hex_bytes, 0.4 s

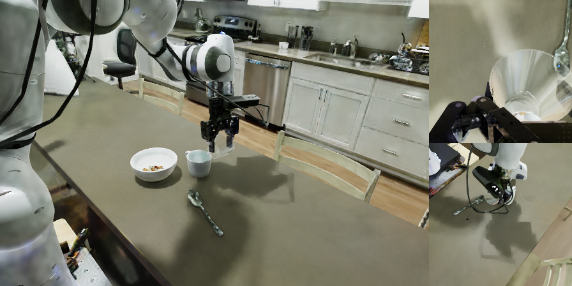R 32 459 790, 5 97 -23, -78 -11 -62, 72. Camera 609, 1 49 87, 100 -2 0

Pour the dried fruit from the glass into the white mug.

9A9753986805CC0905A45
